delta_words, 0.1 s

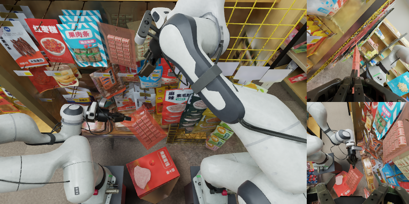R -34 529 470, -49 87 10, 21 0 98, 88. L -127 949 454, 98 17 -5, 9 -73 -67, 3. Camera 1682, 1 86 51, 100 -1 0

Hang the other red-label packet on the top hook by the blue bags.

R right 0 L left 18 up 83 away 25 tipaway 9 ccw 2 tipright 2 close 2
